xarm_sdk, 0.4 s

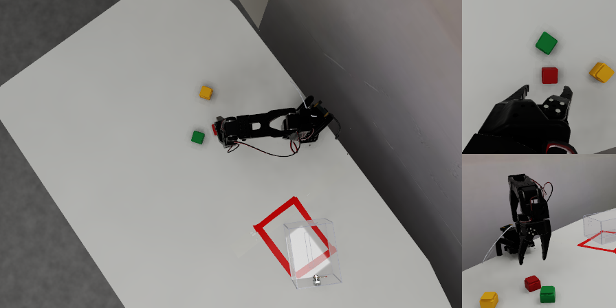R 157 -138 71, 12 -9 -99, -47 -88 3, 52. Camera 211 -48 1034, -3 -4 -100, -72 70 0
arm.set_servo_cartesian([157.0, -138.2, 70.9, 178.5, -8.4, -27.9])
arm.set_gripper_position(392)

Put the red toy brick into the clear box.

arm.set_servo_cartesian([156.2, -148.8, 61.3, 178.7, -6.8, -29.4])
arm.set_gripper_position(383)
